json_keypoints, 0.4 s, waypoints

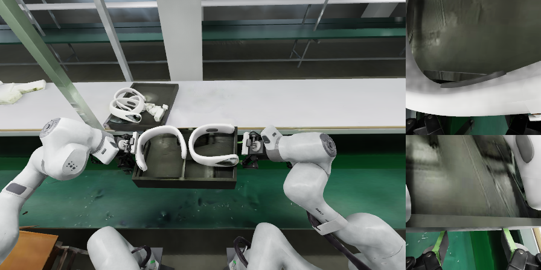R 379 -212 481, 43 58 -69, 89 -15 43, 79. L 372 236 468, 31 -41 -86, -95 -8 -30, 79. Camera -46 -66 1078, 66 2 -75, 1 -100 -2
{"right": {"points": [327.7, -281.9, 563.9, 334.5, -205.0, 459.5, 423.1, -219.5, 501.8]}, "left": {"points": [335.6, 285.1, 570.7, 325.5, 231.9, 452.8, 419.1, 239.3, 482.6]}}

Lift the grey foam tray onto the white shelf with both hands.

{"right": {"points": [319.7, -286.8, 590.4, 314.1, -201.8, 492.6, 404.4, -208.6, 531.0]}, "left": {"points": [338.1, 216.1, 609.4, 328.6, 156.3, 494.6, 422.3, 163.5, 525.7]}}
